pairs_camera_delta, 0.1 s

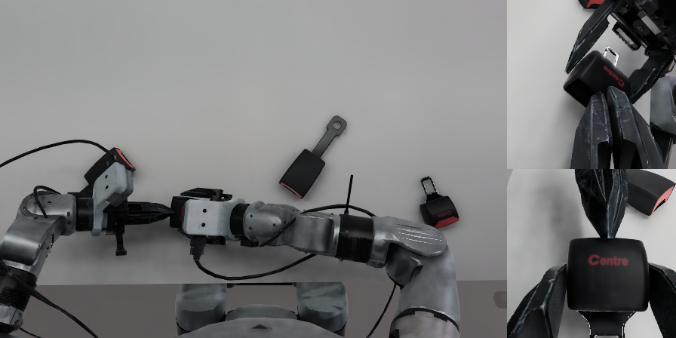R -113 72 671, -85 -4 53, 9 -99 8, 52. L -139 69 652, 91 2 42, 28 72 -63, 0. Camera 721, -1 -13 -99

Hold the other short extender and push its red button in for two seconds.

R: position x=-2 y=+0 z=-3 rotation rx=+0.1 ry=-1.1 rz=-0.3 grip=-41 | L: position x=+4 y=+4 z=+0 rotation rx=-0.2 ry=+1.2 rz=+0.8
